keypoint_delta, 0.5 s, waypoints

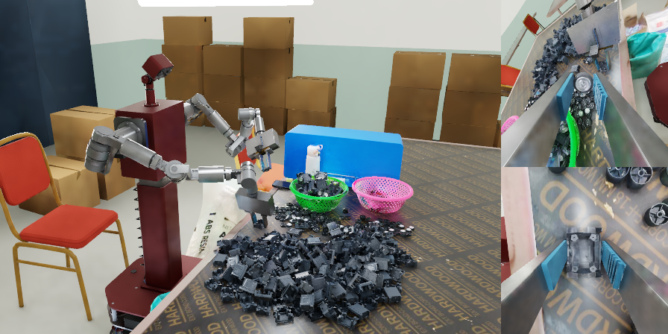R 40 846 1649, 17 93 33, 88 0 -47, 40. L 67 659 1802, 12 59 -80, -83 50 25, 23. Camera 863, 0 34 94, 100 0 0

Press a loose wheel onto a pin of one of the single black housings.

R497460509552497485473501512 L501498500519487494481510506
